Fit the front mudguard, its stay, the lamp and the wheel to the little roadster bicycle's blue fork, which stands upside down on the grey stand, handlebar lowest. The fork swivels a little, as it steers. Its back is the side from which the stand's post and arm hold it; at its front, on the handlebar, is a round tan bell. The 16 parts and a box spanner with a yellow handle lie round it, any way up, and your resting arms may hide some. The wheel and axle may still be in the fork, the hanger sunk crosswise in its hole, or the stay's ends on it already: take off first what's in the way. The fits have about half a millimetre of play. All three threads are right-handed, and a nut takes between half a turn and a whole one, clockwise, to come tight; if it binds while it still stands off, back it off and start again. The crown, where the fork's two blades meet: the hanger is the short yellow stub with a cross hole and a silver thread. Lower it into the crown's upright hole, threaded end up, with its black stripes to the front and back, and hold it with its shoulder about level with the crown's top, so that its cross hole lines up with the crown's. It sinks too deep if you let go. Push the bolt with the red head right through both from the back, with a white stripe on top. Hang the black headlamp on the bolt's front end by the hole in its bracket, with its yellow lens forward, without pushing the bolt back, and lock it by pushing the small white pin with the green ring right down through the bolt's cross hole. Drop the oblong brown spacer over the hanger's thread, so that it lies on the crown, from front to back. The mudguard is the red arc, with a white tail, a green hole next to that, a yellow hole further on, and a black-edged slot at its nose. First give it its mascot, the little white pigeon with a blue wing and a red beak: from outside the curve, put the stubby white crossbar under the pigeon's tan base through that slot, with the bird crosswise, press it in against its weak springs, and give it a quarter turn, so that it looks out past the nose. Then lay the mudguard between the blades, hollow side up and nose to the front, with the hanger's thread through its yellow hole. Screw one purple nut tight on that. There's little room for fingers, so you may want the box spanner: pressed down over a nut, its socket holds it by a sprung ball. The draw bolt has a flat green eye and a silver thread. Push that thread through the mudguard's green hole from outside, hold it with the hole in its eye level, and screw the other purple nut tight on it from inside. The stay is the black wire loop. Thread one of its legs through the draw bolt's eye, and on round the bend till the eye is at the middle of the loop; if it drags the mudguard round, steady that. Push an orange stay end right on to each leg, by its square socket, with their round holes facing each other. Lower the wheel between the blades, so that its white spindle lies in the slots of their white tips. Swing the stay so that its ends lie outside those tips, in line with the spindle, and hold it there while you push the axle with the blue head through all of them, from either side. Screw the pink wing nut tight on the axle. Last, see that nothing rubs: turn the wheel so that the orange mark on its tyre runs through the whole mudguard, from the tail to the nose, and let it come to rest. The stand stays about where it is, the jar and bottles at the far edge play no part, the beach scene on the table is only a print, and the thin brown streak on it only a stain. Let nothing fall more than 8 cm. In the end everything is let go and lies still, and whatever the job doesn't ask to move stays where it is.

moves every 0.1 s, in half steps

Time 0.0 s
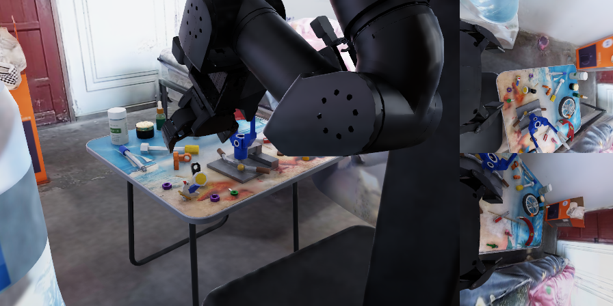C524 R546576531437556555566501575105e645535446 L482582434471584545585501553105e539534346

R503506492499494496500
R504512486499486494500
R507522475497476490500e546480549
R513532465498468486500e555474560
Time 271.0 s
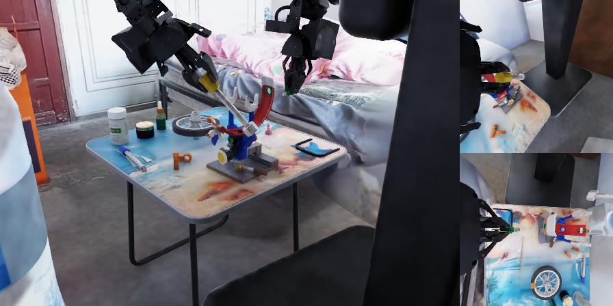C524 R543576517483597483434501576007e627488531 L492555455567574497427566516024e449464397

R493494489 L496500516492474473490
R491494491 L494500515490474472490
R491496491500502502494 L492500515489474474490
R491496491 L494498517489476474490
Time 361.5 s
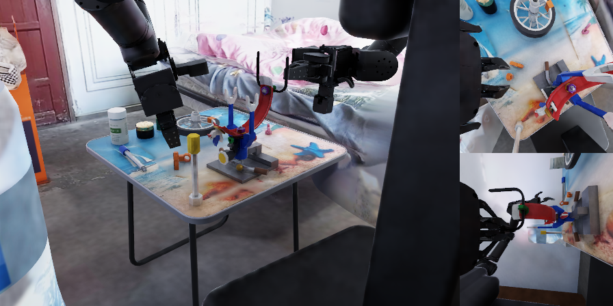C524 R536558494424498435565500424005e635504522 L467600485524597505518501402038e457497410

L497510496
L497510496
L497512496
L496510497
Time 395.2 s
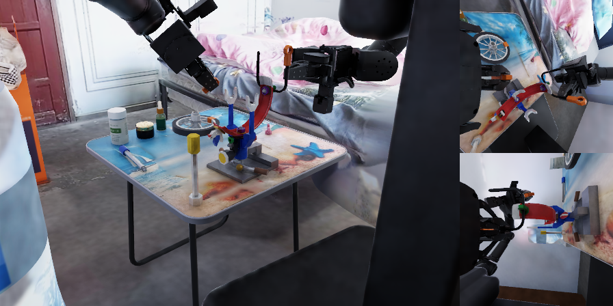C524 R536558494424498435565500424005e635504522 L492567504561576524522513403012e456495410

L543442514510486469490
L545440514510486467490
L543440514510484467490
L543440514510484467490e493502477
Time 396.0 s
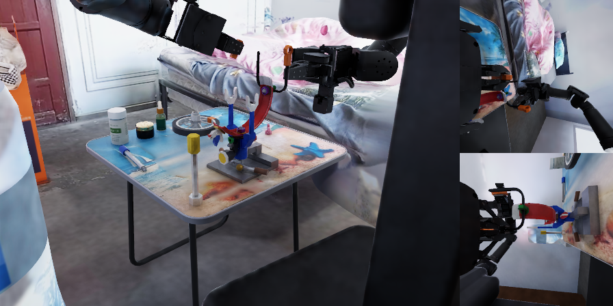C524 R536558494424498435565500424005e635504522 L508544510579537549549510413012e455499401

L535474509508488473490
L524486505505492480490
L518488504506494487490
L517490506506494489490
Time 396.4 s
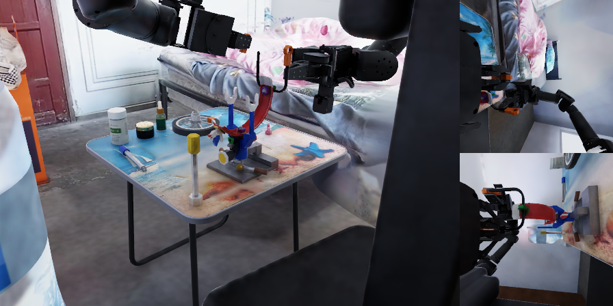C524 R536558494424498435565500424005e635504522 L513541512579525556556507417012e456504399

L518490504504494488490
L516492504504494488490
L514494504504496488490
L514496502503496490490
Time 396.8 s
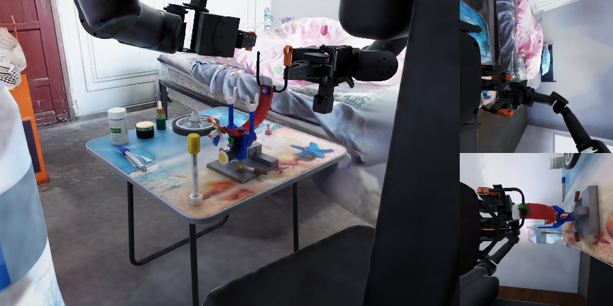C524 R536558494424498435565500424005e635504522 L516540513579517559559505419012e458506399

L510496503501496492490
L510496503501496492490
L510494503503496492490
L510496501503498492490
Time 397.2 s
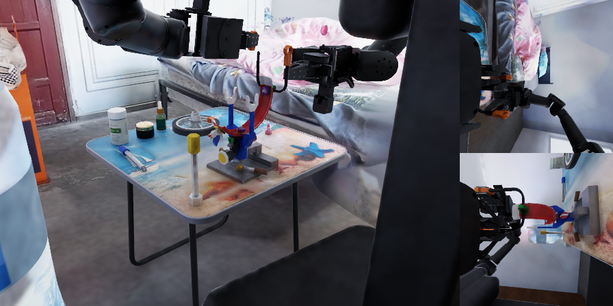C524 R536558494424498435565500424005e635504522 L517540513578512561562503421012e459508398

L510494503503498492490
L506496503503498494490
L506498503501496494490
L505498505501496494490
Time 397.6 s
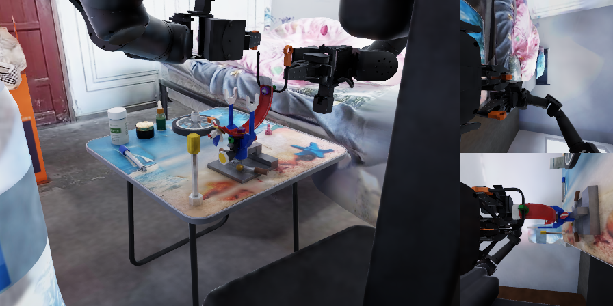C524 R536558494424498435565500424005e635504522 L519540514577509563563501422012e460510398

L510496503503498494490
L508494503503498494490
L506496503501496494490
L506496503501496492490
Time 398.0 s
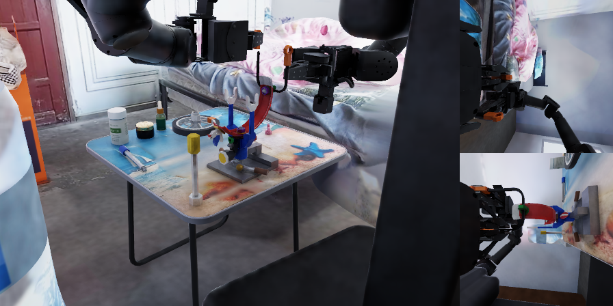C524 R536558494424498435565500424005e635504522 L520539514576505565565500424012e461512398

L508496501503498494490
L504498503
hold
hold
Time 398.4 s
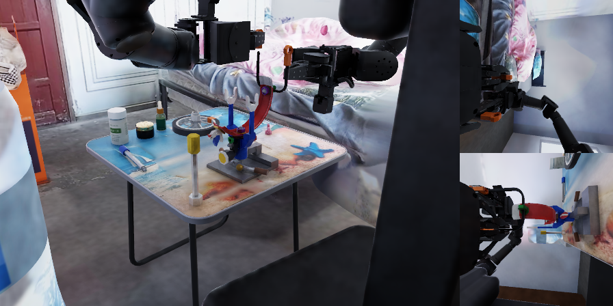C524 R536558494424498435565500424005e635504522 L521539515576503565565499424012e462513398

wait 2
L500502498
L500506498500500498490
L500508498
L500506498
L500504498
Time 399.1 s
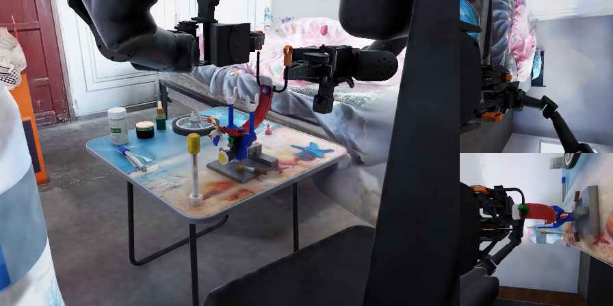C524 R536558494424498435565500424005e635504522 L521540514576502565565499424012e462514398

L500504498
L500506500
L500504500
L500504500
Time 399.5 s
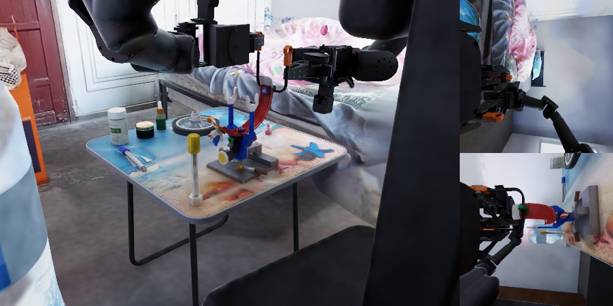C524 R536558494424498435565500424005e635504522 L520540515576502565565499424012e462514398

L502504500
L504504501
L504504499
L503504496
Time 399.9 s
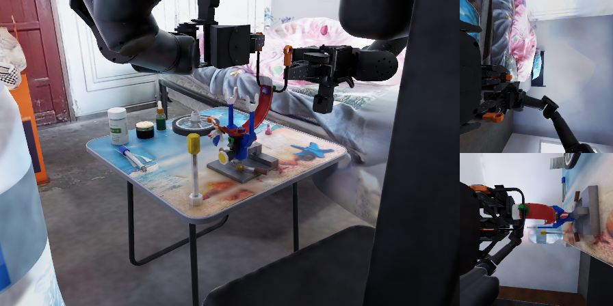C524 R536558494424498435565500424005e635504522 L521541515576502565565499424012e462514399

L501504494
L499504494
L499504496
L500504498
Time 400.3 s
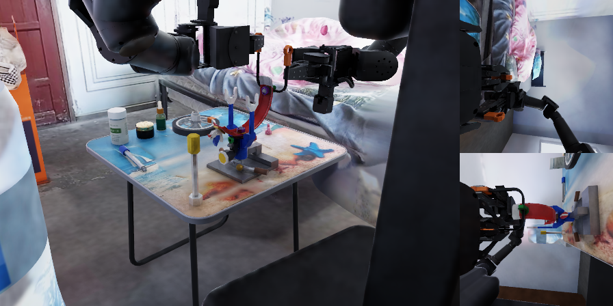C524 R536558494424498435565500424005e635504522 L520541514576502565565499424012e462514398

L500506500
L500504502
L500506500
L500506500
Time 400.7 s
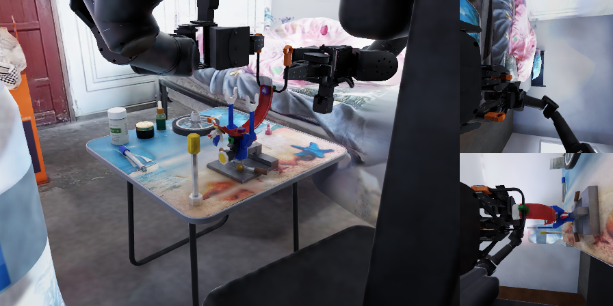C524 R536558494424498435565500424005e635504522 L521541515576502565565499424012e463514399

L500508500
L500510498
L500508498
L500508498
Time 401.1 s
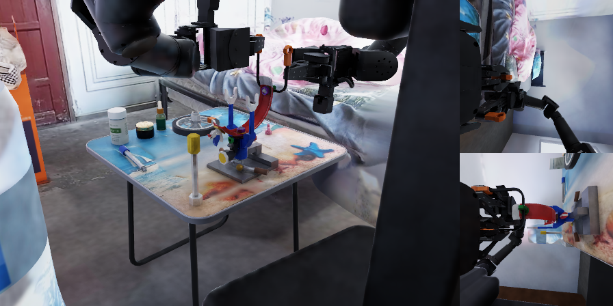C524 R536558494424498435565500424005e635504522 L521542515576501565565499424012e463515399

L500506498
L500506498
L500506498
L500506498
L500506498
L500504498
L498500500
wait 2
L500502500
L500504500
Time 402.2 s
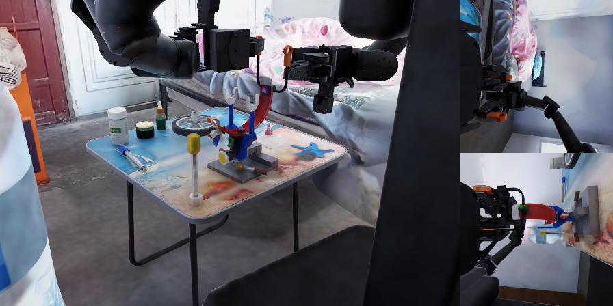C524 R536558494424498435565500424005e635504522 L521543514576502565565499424012e463515399

L500508500
L500506500
L500506500
L500506500
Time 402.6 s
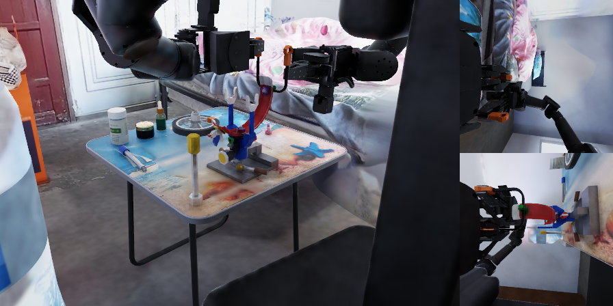C524 R536558494424498435565500424005e635504522 L521544514576502565565499424012e463515399

L500510500
L500508500
L500508500
L500508500
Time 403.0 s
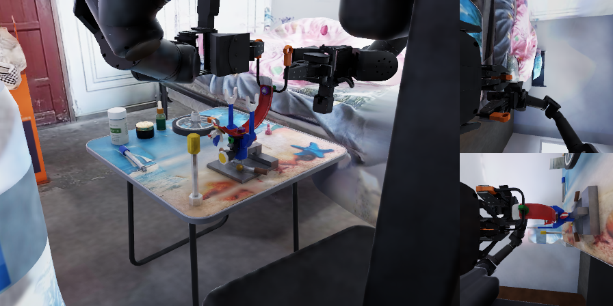C524 R536558494424498435565500424005e635504522 L521545514576502565565499424012e464516399

L500510500
L500508500
L500504500
hold
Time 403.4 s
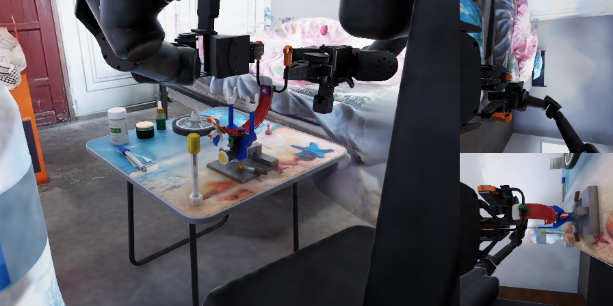C524 R536558494424498435565500424004e635504522 L521546514576502565565499424012e464516399

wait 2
L500504500496500503490
L500506500493500505490
L500506498499500508490
L501506496507500511490
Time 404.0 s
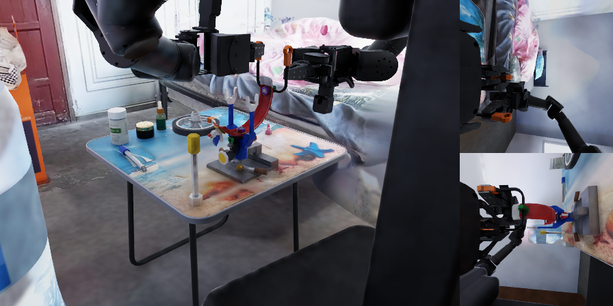C524 R536558494424498435565500424004e635504522 L521546514576505565565501424012e464516399

L499506496510500503490
L499508496509502495490
L496508497506500489490
L496508497502500486490
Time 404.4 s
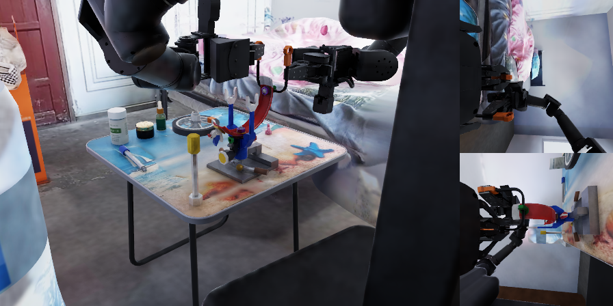C524 R536558494424498435565500424005e635504522 L521546514576499565565504424012e466518400

L496508499494500487490
L498508500489500490490
L500506500486500496490
L500506500484500502490
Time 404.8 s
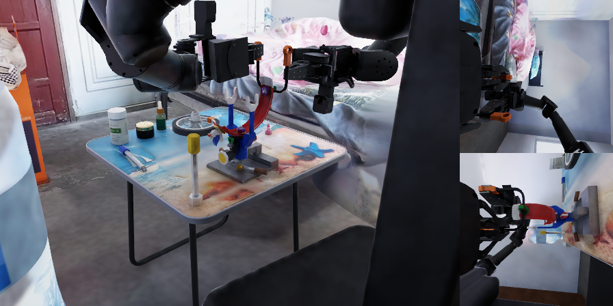C524 R536558494424498435565500424005e635504522 L520546514576498565565495424012e466518400

L500506498487500508490
L502506498490500513490
L502506498496502514490
L503506496502502514490
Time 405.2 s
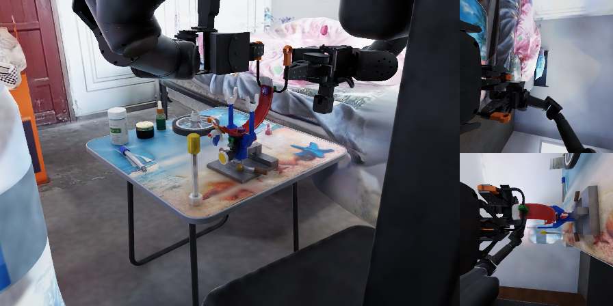C524 R536558494424498435565500424005e635504522 L521546515576506565565497424012e463515399

L501506496507500511490
L501506496511500506490
L498506498505500495490
L496508499498500488490
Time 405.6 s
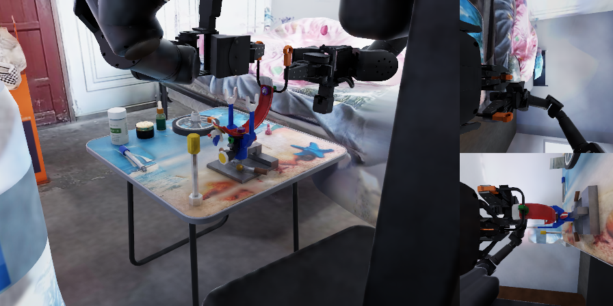C524 R536558494424498435565500424004e635504522 L521546514576503565565501424012e464516399

L498508500497500492490
L498506498
L498506498
L498506498
L498506498
L498506498
L498506498
L498506498
L500502500
L500498502
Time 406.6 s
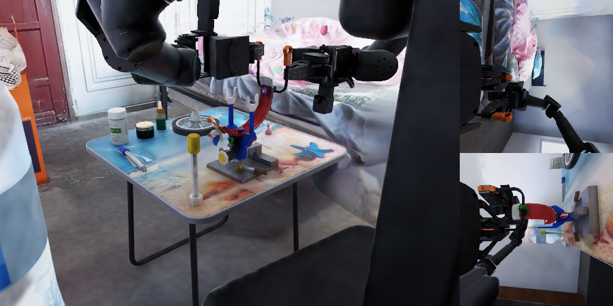C524 R536558494424498435565500424004e635504522 L521546514576501565565499424012e465517400

hold
hold
hold
hold
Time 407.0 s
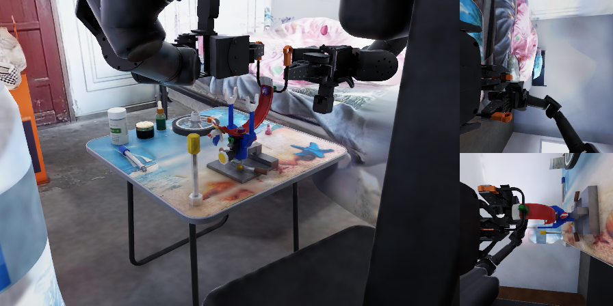C524 R536558494424498435565500424004e635504522 L521546514576502565565498424012e464517400

L500498500500500500514
L500500500500500500513
L500500500500500500511
hold
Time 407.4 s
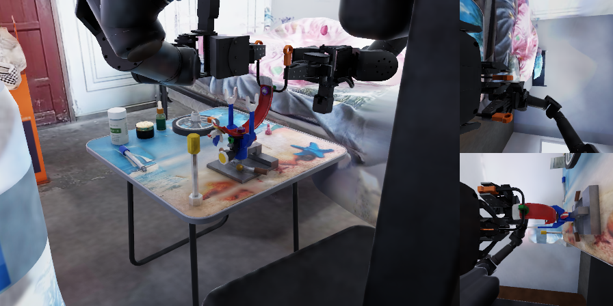C524 R536558494424498435565500424004e635504522 L521547514576502565565498424023e464516399

hold
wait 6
L491498493
L482498483
L484498486
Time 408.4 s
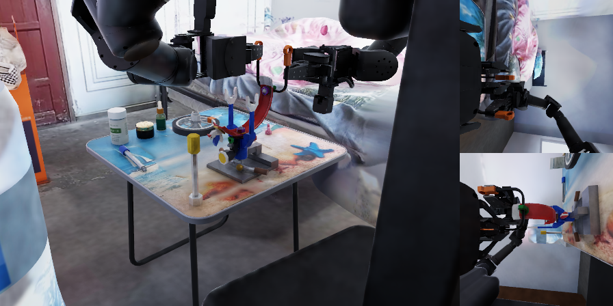C524 R536558494424498435565500424005e635504522 L518547513576502565565498424023e464516398

L485500490499498496520
L479502489495494493520
L474506486493494493515
L479504489495496493500
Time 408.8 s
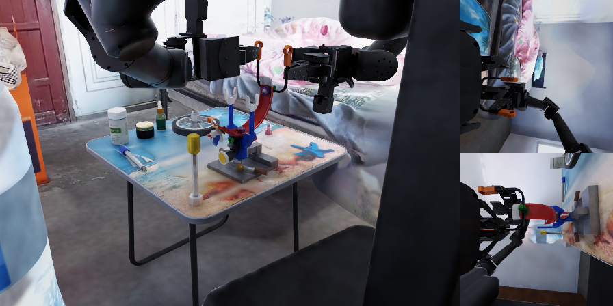C524 R536558494424498435565500424005e635504522 L514547510574501567567493426043e463515395

L480508497489492488500
L477514503482486483500
L483512504486488486500
L485510504488488484500
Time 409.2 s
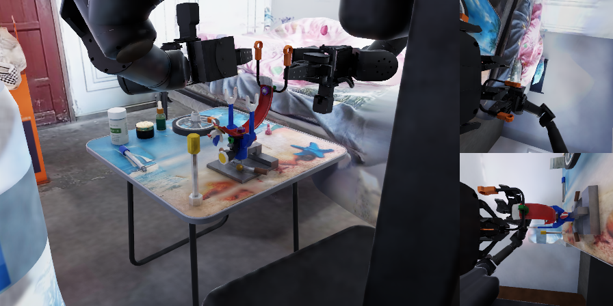C524 R536558494424498435565500424005e635504522 L510549511569501573571480433044e462515392

L481512506484486482500
L484512502486490486500
L483510504488490486500
L479514507484486482500
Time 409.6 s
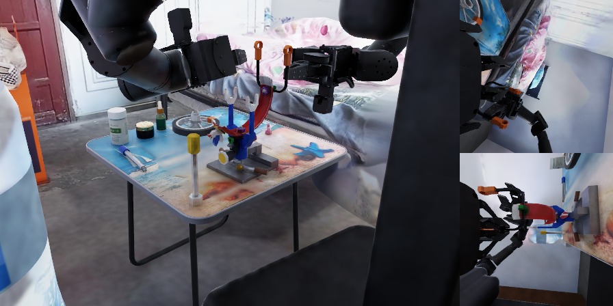C524 R536558494424498435565500424005e635504522 L506552512562501578574465442044e463516390

L483514504486488486500
L486512502486488486500
L481512506484486482500
L486512502488490486500
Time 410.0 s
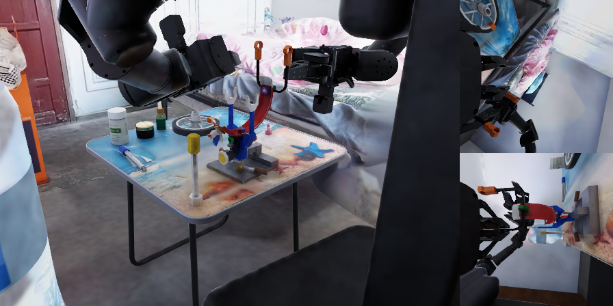C524 R536558494424498435565500424005e635504522 L502555513555504584574451454044e463516389

L483512504488490486500
L479514505484486482500
L483514504486488486500
L486516502488490486500
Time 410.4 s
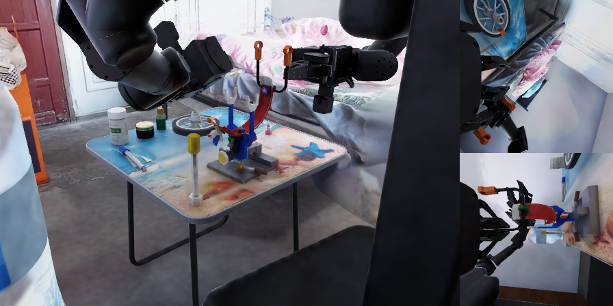C524 R536558494424498435565500424005e635504522 L498558514548507587572439465044e463517388

L483518504486488484500
L481520504486488484500e498496502
L481520504488488486500e497496504
L481524504485490488500
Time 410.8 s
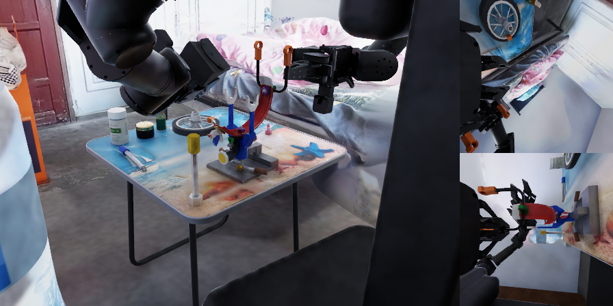C524 R536558494424498435565500424005e635504522 L494562515542510590567429477044e463517388

L481526504486490486500
L487516504491492491500
L489518505493492493500
L490524503489492488500
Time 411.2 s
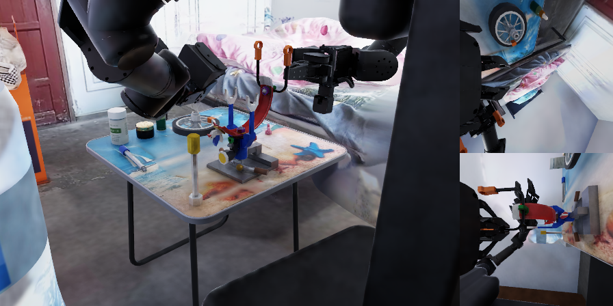C524 R536558494424498435565500424005e635504522 L492566516537514592562423487044e463517388

L486528502487490488500
L483526504489490488500
L487526504489492488500
L488530502489492490500
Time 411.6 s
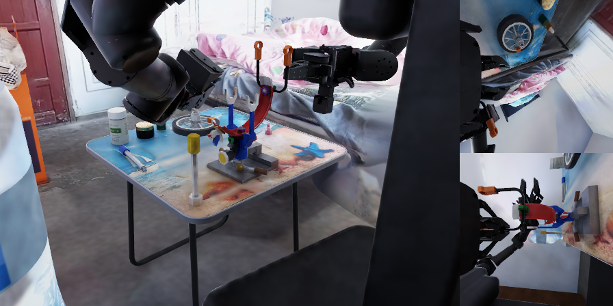C524 R536558494424498435565500424005e635504522 L489571516532518593556417497044e464518389

L486528502491492491500
L488530502491492489500
L490524503491492491500
L490524503491492493500
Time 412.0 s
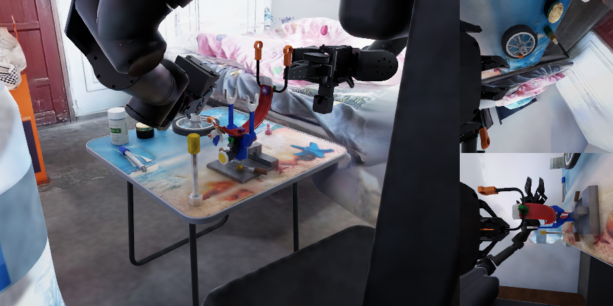C524 R536558494424498435565500424005e635504522 L486576517529522593551414505044e466520390

L488524502491492491500
L488528502491492489500
L488530502489492488500
L490526501491494493500
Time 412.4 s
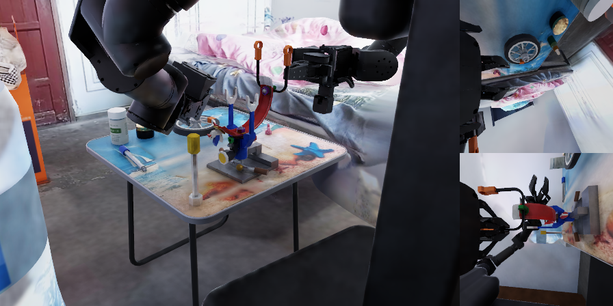C524 R536558494424498435565500424005e635504522 L484581517525526593544411513044e467521391

L488524502493494493500
L488526502491492491500
L488530502489492488500
L488528502489492488500
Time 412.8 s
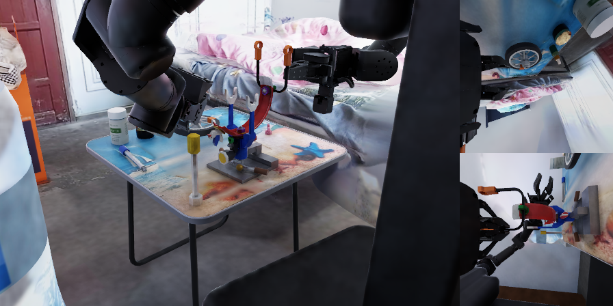C524 R536558494424498435565500424005e635504522 L482586518523530593537410521044e468522393

L488524502491492493500
L490524503493492493500
L490526503491492491500
L488530500489492488500
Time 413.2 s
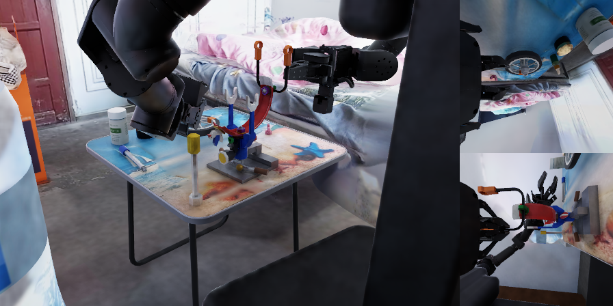C524 R536558494424498435565500424005e635504522 L479591519520535592530409528044e470523395

L486528502491492489500
L488524502493492491500
L490522501493494493500
L492520501493494493500
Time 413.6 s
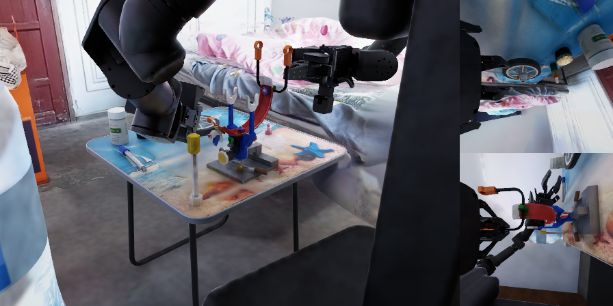C524 R536558494424498435565500424005e635504522 L477595519517538591523409534044e471524397

L492520501493494493500
L492516501493496493500
L494516501495496495500
L492512503497496496500
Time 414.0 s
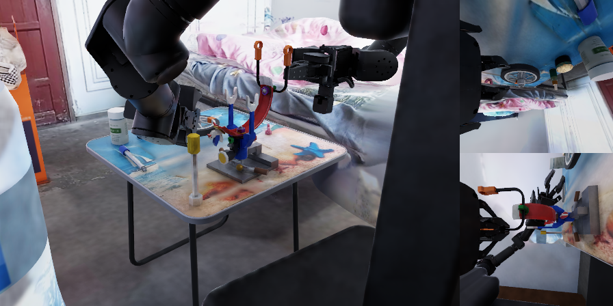C524 R536558494424498435565500424005e635504522 L476599519516541590519410538044e472525399

L494512503497496496500
L492512501497496496500
L494508501496496497500
L496506501
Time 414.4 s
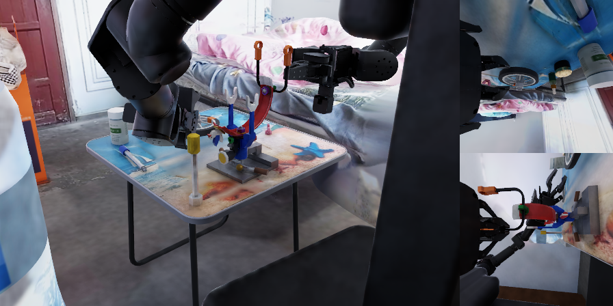C524 R536558494424498435565500424005e635504522 L475601519515543589516410541044e473525400

L498504502498498498500
L498506502499498496500
L496508501497498496500
L496506501
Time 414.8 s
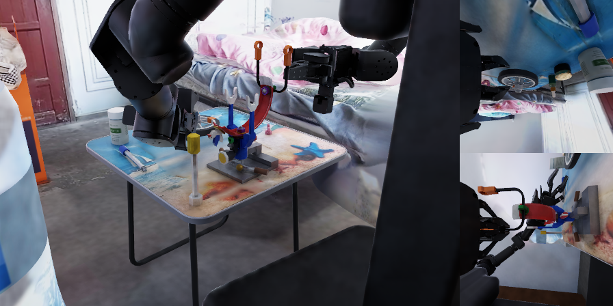C524 R536558494424498435565500424005e635504522 L474602519515544588513411543044e473526401

L496504503498498498500
L496506501498496498500
L496506501496496497500
L496508501
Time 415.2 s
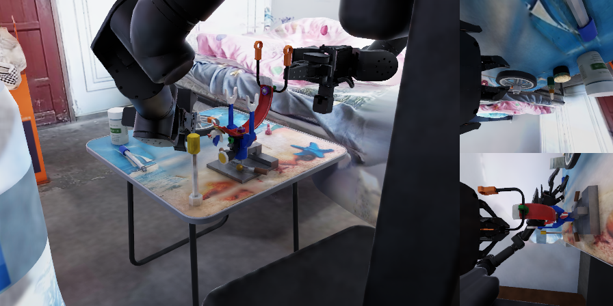C524 R536558494424498435565500424005e635504522 L473604520514546588511411545044e474526402

L498508502499498496500
L498506502499498496500
L496504501
hold
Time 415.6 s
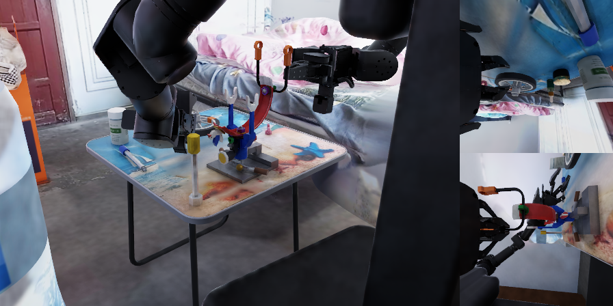C524 R536558494424498435565500424005e635504522 L473605520514547587509412546044e474526403

hold
hold
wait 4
L503504510
L503510523
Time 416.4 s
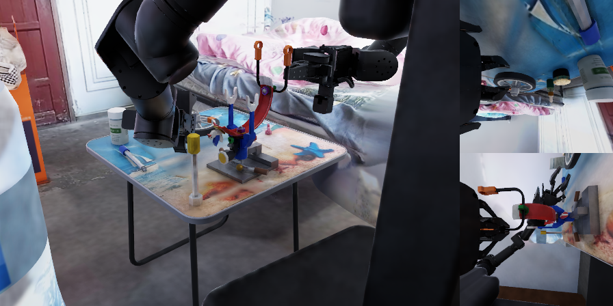C524 R536558494424498435565500424005e635504522 L473605521514546588509411545044e475526405

L505510523
L500514518
L500516518
L502512514
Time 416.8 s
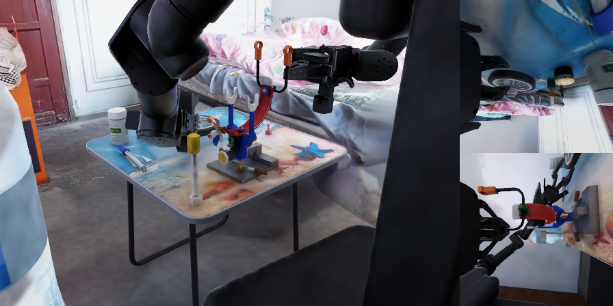C524 R536558494424498435565500424005e635504522 L474607526514546588509411545044e479527412

L501512510
L499512510
L501502510498500500494
L499492508498500500494
